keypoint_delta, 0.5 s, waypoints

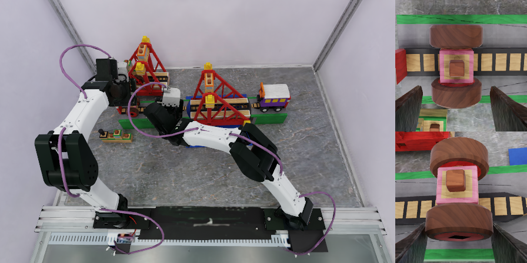R -142 726 516, -9 34 94, 98 18 2, 51. L -301 700 537, 0 79 62, 100 -1 1, 55. Camera 850, -3 87 49, 100 3 0

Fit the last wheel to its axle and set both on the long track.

R500520500515503502488495501 L500500500505500500496500500
